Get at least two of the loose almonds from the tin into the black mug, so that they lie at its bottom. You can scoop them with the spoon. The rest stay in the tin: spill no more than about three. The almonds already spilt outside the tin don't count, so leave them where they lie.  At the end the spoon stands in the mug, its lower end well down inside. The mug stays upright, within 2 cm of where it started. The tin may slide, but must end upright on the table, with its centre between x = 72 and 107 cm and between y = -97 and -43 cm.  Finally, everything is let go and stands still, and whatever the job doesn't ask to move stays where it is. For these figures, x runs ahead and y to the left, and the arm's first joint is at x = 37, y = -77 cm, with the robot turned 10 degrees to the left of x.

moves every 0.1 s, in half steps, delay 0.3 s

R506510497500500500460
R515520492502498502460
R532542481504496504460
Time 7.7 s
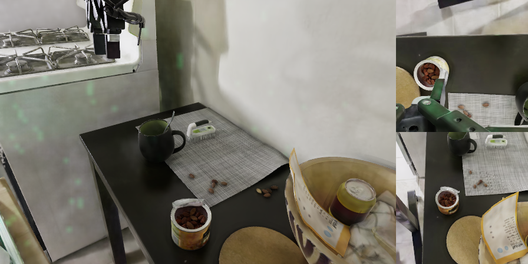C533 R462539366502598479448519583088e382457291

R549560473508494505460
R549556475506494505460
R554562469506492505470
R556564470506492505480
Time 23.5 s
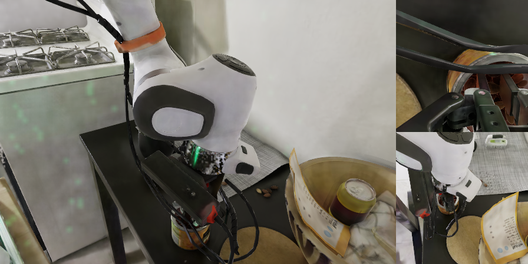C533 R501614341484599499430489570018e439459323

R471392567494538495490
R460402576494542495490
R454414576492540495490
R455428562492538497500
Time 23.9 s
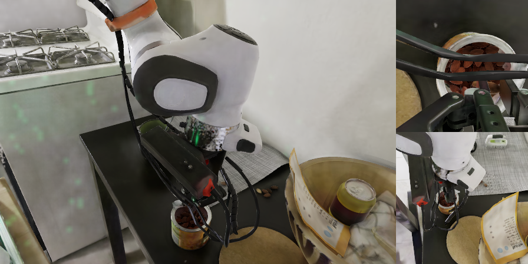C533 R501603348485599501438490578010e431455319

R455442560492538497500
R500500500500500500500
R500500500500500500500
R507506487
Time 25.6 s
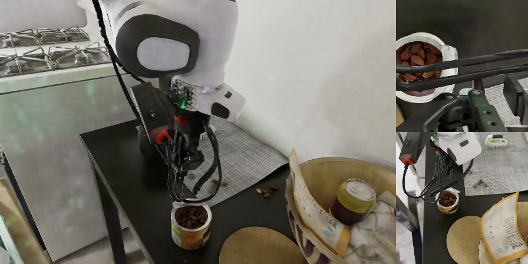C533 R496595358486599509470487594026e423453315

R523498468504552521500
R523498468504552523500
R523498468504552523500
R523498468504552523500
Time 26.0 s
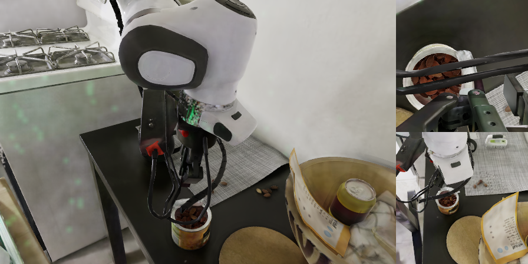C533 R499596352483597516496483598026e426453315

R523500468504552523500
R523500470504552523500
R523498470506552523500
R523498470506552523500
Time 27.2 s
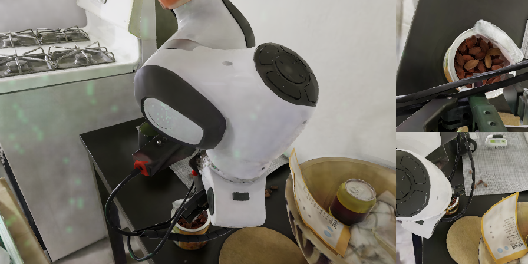C533 R506599337483590539569482570026e434455314

R503512512504532517500
R503510512504528515500
R503510512505528513500
R503506508503522510500
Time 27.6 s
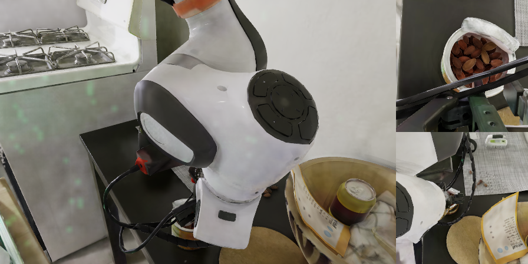C533 R507602338486588545583486554026e436456314

R503506508501518508500
R503506506501516508500
R503502506501514506500
R504502504500510504500
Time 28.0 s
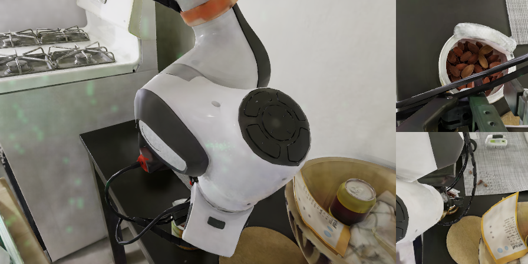C533 R506603339487587548589488544026e438457315

R504500504500506504500
R504498504
R506496505
R506496505
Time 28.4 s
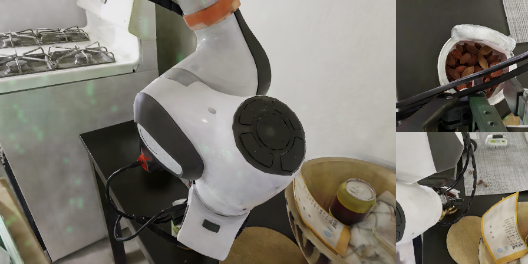C533 R506604339488586549591489541026e438457315

R506496505
R506496505
R506496505
R506496505
R506496505
R504496504
R502498504
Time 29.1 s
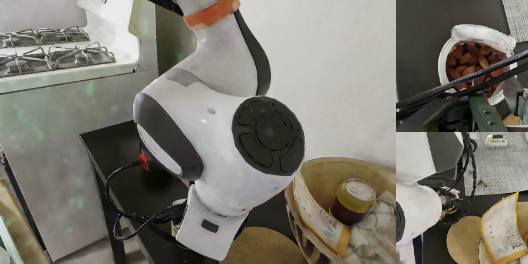C533 R506604339488586549591490539026e438457315

hold
hold
hold
hold
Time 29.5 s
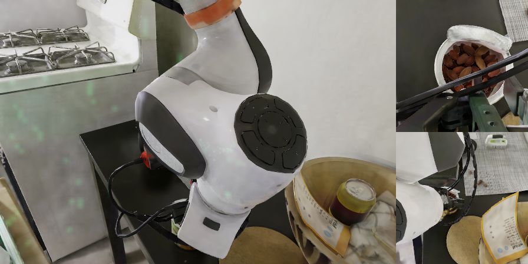C533 R507604340488586549592490539026e438457315

hold
hold
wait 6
R498498498494502499500
R498496498490506501500
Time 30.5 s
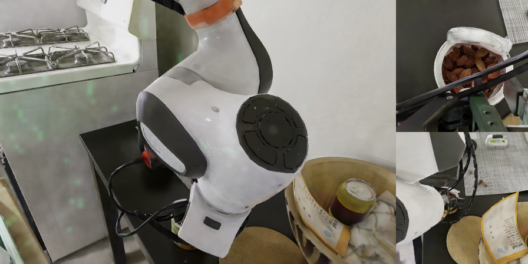C533 R507604340487586550592491539026e439457315

R498494500478514502500
R500490500468522501500
R498484504462526498500
R491480507460528498500
R485476506460530496500
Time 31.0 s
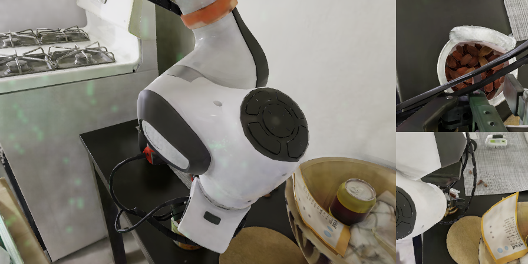C533 R507605340486589543593497536026e438457316

R483476504460530496500
R484478502460532496500
R484482502462532496500
R485488504462532496500
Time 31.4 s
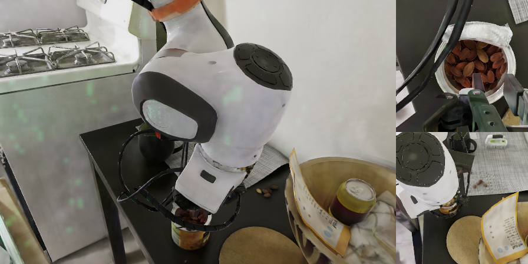C533 R507604340488597523597507523026e434456317

R487496507462530496500
R487500509464530496500
R487502511464530498500
R489504511464528502500
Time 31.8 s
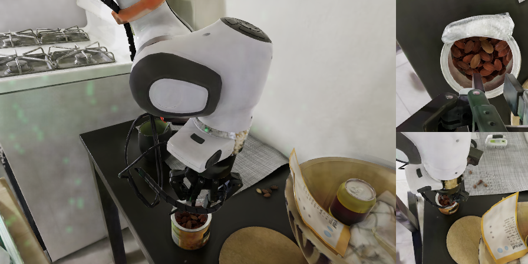C533 R506603340489599502599511506026e432455318

R493506509461528504500
R499508510470522503500
R501508508476518503500
R501506506486510503500
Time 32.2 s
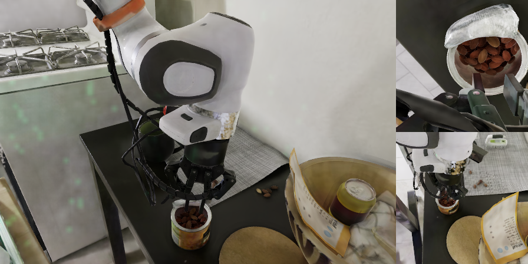C533 R503603341488598484599510489026e432456321

R502504504492506501500
R501500506
R499498506
R497498508
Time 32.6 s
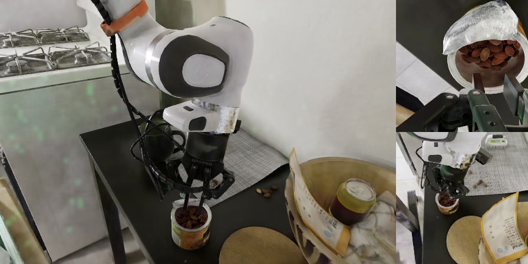C533 R503604341486596475598510481026e435457324

R497498508
R497498508
R497498508
R497498508
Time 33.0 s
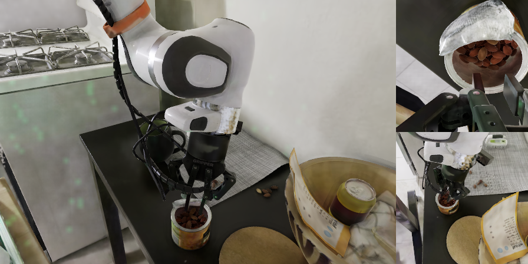C533 R504604341486595474598509480026e435458325

R497498506
R497498506
R498498502
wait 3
R496506500502500500489
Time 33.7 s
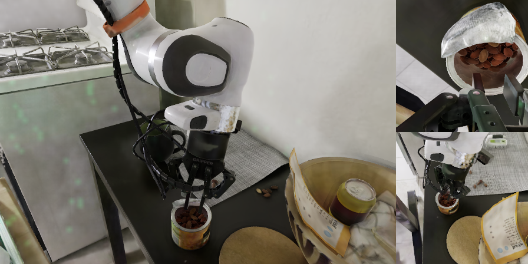C533 R503604342485595474598510481026e435458325

R496514498502500500489
R494526495502500500491
R493536493
R495540493
R496540496
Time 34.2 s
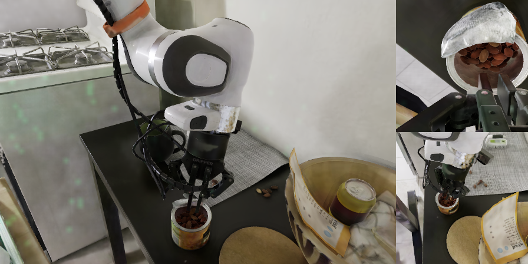C533 R503605341485595474598510480014e436458326

R498536496
R498532496504500496500
R498530496506500497500
R498524498506500497500
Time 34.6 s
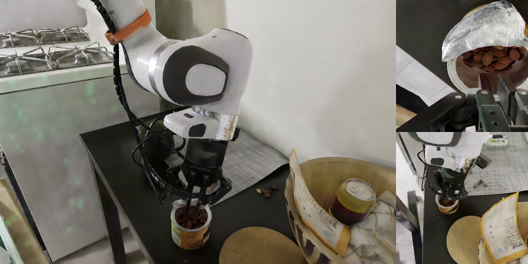C533 R502609340484595472598511481014e438459327

R498524498506500497500
R498524498506502497500
R498520498506502497500
R498516498506502497500
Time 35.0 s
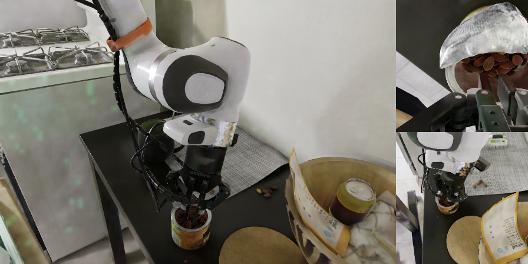C533 R502611340484595472598511481014e440460329

R498512500506502497500
R500510500508502497500
R500510500508502497500
R500510500508502497500
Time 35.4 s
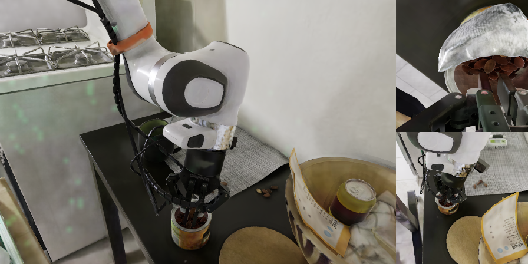C533 R502613339484594471598511481014e440461329

R498510502508502497500
R498510502508500497500
R496508502506500497500
R498506502506500499500
R498504502
R498504502
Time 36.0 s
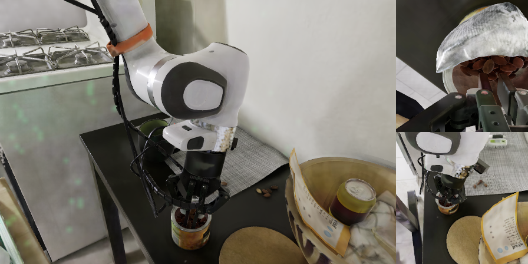C533 R502613339485595472598510481014e441461329

R498504502
R498504504
R498504504
R498504502
R498504502
R498502502
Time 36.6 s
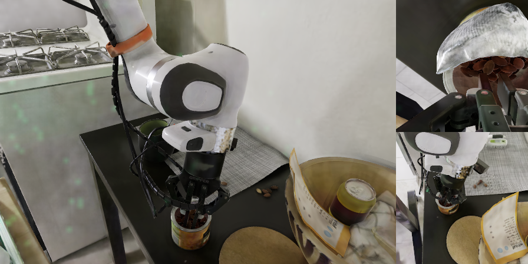C533 R502614339485595473598510480014e441461329

R498502502
R498502504
R498504504
R497506506
R496506504
R498504504
R498504502
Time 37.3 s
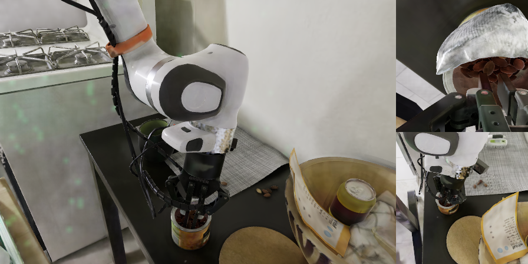C533 R502614339485595473598510480014e441461329

R500504502
hold
hold
hold
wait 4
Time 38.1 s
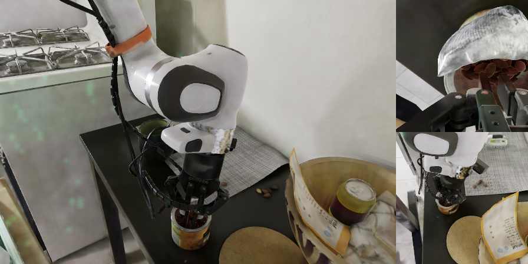C533 R502614340485595474598510481014e441461329

hold
hold
hold
R498502500
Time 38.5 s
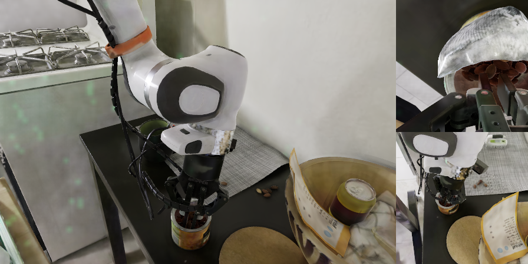C533 R501615340485596475598510481014e441461329

R498504498
R498508498
R498510498
R498512498
R498512498
R500510498
R500506498
R500504498
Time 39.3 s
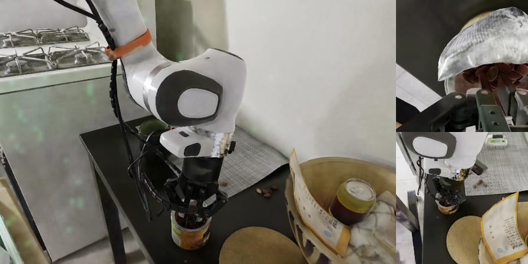C533 R501616339485596475598510481014e441461330

R500504498
R500504498
R500504500
R500504500
R500504500
R500504500
R500504500
R500504500
R500504500
R500504500
R500504500500500500486
R500504500500500500486
R500504500498500500489
R500504500498500500492
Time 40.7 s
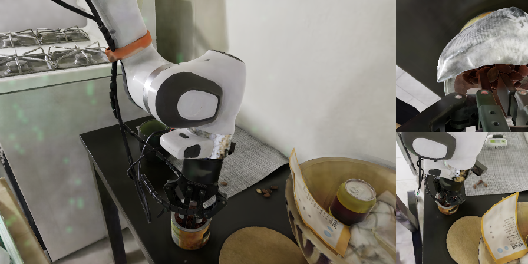C533 R501616339485596475598510481012e442462330

R500504500498500500492
R500504500498500500492
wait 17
R500502500
hold
R500498502
R500494502
R502490502
R502488504
R503476506
R505466509
R508448515
R510430519
R505412527500496500493
R499398532502490500493
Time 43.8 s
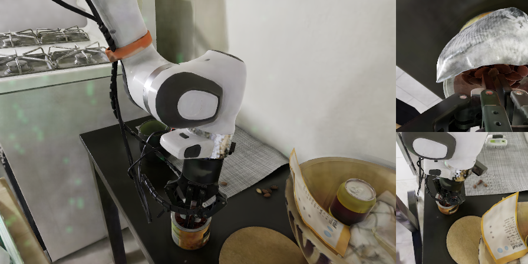C533 R502616340486596475598510481008e441461330

R483394546504478500493
R472392555506468503493
R461394564508458503493
R455396566508452503493
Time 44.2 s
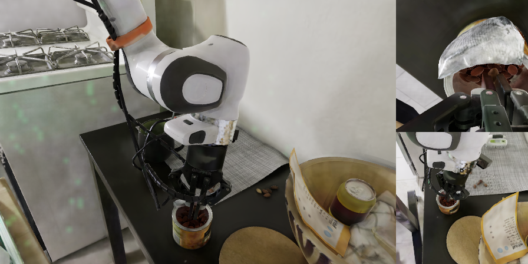C533 R503609345487596477598509485008e437459328

R449406565508450501493
R447414563508450501493
R454432539506464501493
R453442541506464503493
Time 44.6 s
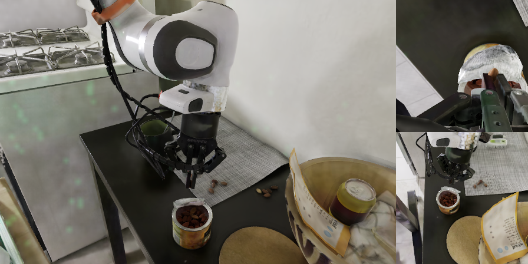C533 R500598358492598480599510508008e430456324

R453448547506462503493
R460456538504468502493
R455456549506466503493
R452456557508464503493
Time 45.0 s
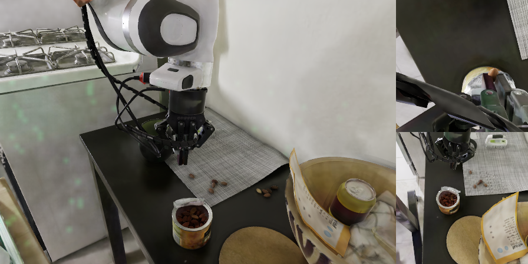C533 R495593367496599483595509528008e425454321

R459460546508470503493
R458460556510466501493
R459462562510462501493
R466466553510470499493
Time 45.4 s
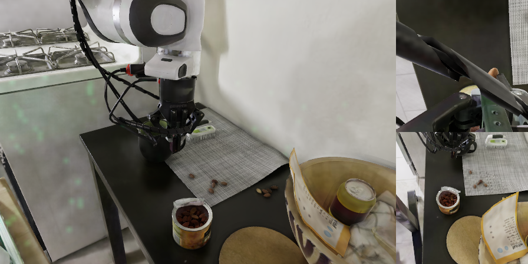C533 R490590376497599486589509545008e422453321

R465470561510468499493
R465472567512464499493
R470474555510470499493
R467476563510466501493
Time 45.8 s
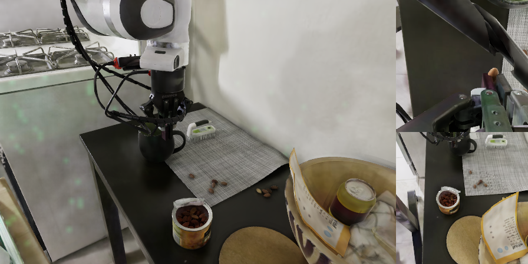C533 R485589385499600490580507560008e420453322

R466480571510462501493
R474482560508470501493
R473490566506472499493
R475498570506474501493
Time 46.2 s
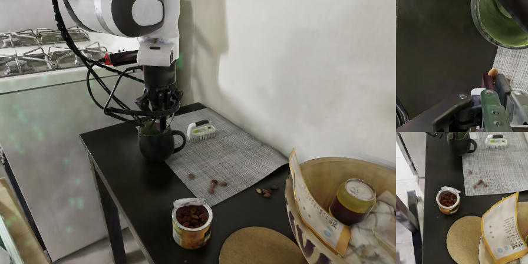C533 R480588394500600496568503573008e420453323

R477514566504480500493
R480528558502486500493
R490544541500492500493
R497550528
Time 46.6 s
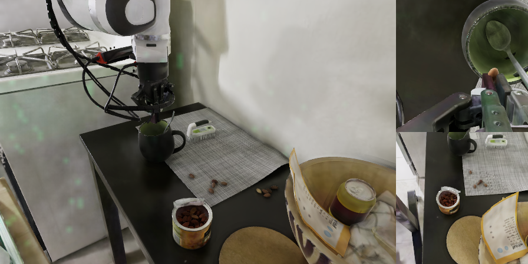C533 R475589404500600500557500582008e420454326

R502538518
R505530513
R505520513
R505514511
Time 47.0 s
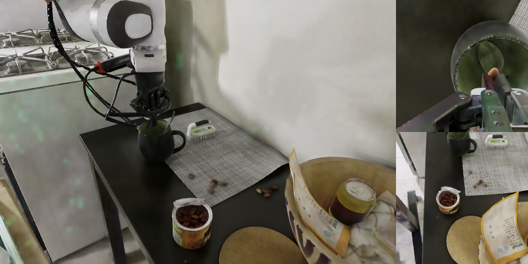C533 R473598407500600500555500584008e423456332

R503508510
R503506510
R503504510
R503504510
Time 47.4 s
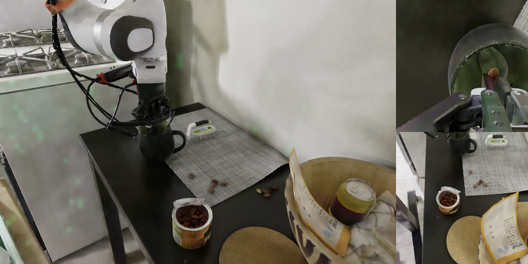C533 R473603408500600500555500584008e426458336

R503500510
R503498510
R503498510
R503494510
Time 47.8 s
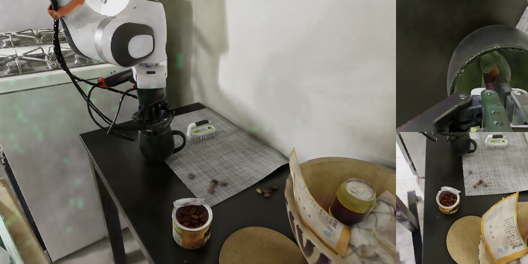C533 R473606408500600500555500584008e427459338

R503490510
R503486510
R503484510
R501486508
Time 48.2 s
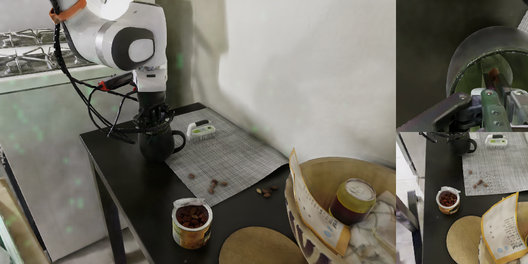C533 R473607408500600500555500584008e428460339

R500488502
R498492496
R499494492
R499494490
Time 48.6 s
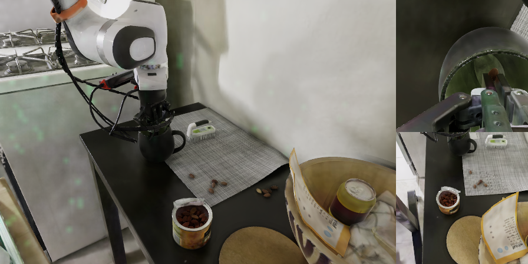C533 R474606410501600501554499584008e428460339

R499494490
R499494492
R499494494
R498494496
R498494496
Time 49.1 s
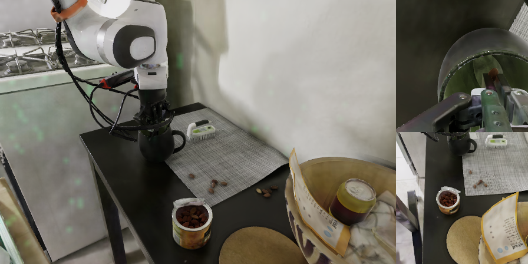C533 R474606409501600500554500584008e427460339

R498496498
R498498498
hold
hold
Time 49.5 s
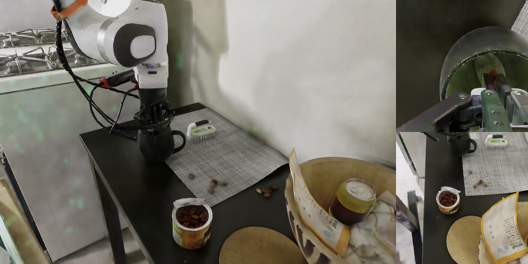C533 R474605409500600500554500584008e427459339

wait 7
R498500498502500500518
R500500498502500500518
R500498500502500500517
R502498500502500500508
